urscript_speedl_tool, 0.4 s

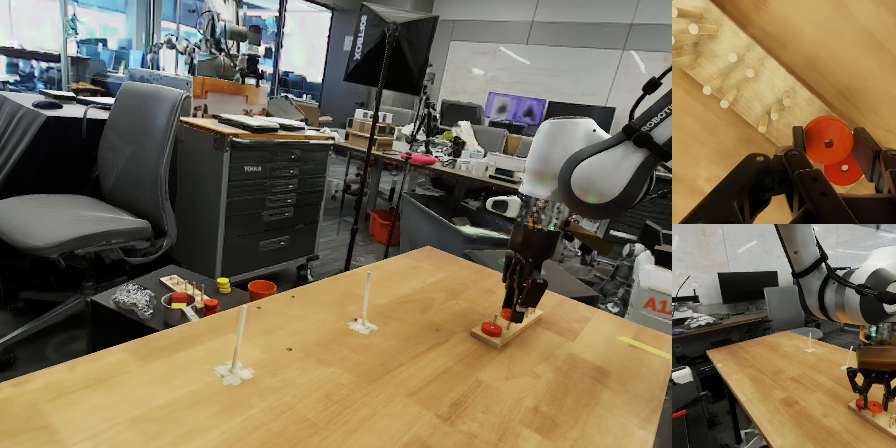R 373 334 712, 1 100 0, -6 1 -100, 36. Camera 385, 4 29 96, 99 -14 0

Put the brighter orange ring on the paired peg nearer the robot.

speedl(in_tool([0.004, 0.001, 0.008, -0.02, 0.01, 0.01]), a=5)
rq_move(255)
